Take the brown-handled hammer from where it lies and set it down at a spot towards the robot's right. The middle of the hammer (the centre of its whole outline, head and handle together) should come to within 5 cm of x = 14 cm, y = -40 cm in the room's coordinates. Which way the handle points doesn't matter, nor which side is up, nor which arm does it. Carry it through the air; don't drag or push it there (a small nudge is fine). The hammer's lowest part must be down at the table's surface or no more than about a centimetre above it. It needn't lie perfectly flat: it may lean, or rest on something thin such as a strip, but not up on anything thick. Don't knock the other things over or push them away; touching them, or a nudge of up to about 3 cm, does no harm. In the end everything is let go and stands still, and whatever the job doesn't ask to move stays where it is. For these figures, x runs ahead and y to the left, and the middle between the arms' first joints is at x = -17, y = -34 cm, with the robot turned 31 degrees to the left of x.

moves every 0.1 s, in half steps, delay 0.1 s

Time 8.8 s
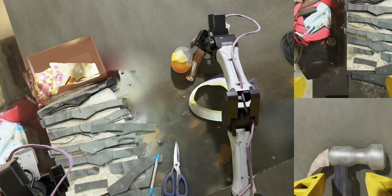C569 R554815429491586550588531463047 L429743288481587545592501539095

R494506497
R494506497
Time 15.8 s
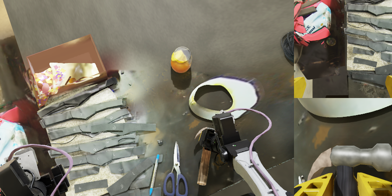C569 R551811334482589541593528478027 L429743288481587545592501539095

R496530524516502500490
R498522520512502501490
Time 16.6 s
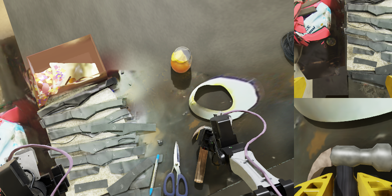C569 R550816337481587546593531480027 L429743288481587545592501539095

R502504500
hold
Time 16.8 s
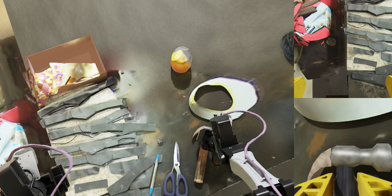C569 R550816337481586547593531479027 L429743288481587545592501539095

R504502500
R504502500
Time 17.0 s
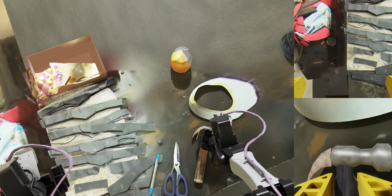C569 R550816337481586547593531480027 L429743288481587545592501539095

R504502500
R504502500
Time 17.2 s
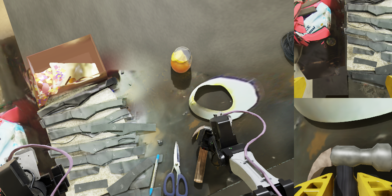C569 R550816337481586547593531480027 L429743288481587545592501539095

R504502498
R504502498500500498520
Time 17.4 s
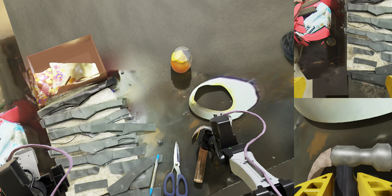C569 R550816337481586547593532480027 L429743288481587545592501539095

R504502498500500498520
R504502498500500498517
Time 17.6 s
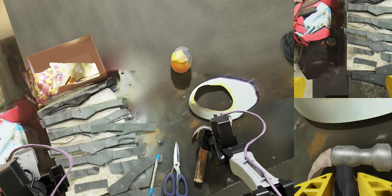C569 R550816338482586548593532480036 L429743288481587545592501539095

R501504494
R501504492
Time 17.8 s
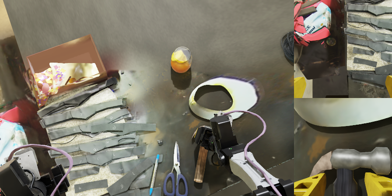C569 R550816338482585549593531479045 L429743288481587545592501539095

R499504492
R504478482
R507454471
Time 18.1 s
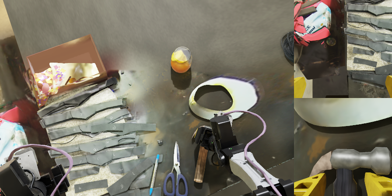C569 R550816338482585549593531479045 L429743288481587545592501539095

R509410469
R509378471
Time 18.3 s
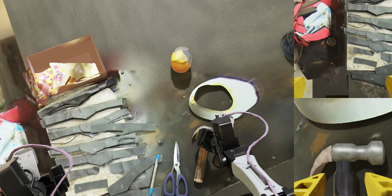C569 R551812336482585550593532480045 L429743288481587545592501539095

R506374477492498499500
R507388471488498497500
